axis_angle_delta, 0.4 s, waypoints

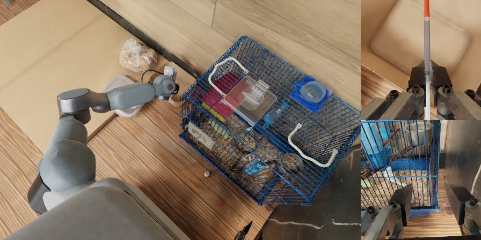R 249 -252 359, 91 0 -42, 0 -100 0, 41. L 564 434 148, 43 26 -87, 52 -85 0, 6. Camera 133 -1 1197, 27 24 -93, 66 -75 0

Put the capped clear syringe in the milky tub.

right position: 0.0 0.0 0.0; gripper: 4.0
left position: 5.0 1.7 -5.7; rotation: 0.01 0.00 1.00 11.9; gripper: 0.0
